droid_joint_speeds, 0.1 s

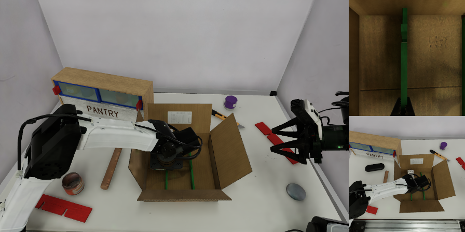R joints -10 55 57 -71 -64 -67, 188 -278 272, 31 85 -42, -94 34 1, 63. L joints -64 129 100 -50 -24 -63, 271 8 41, 44 3 -90, 4 -100 -2, 5. Camera -183 -18 678, 74 0 -67, 2 -100 2

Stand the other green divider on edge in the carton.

[0.00, 0.00, 0.00, 0.00, 0.00, 0.00, 0.33, 0.01, -0.01, -0.01, 0.00, 0.00, 0.00, 1.00]
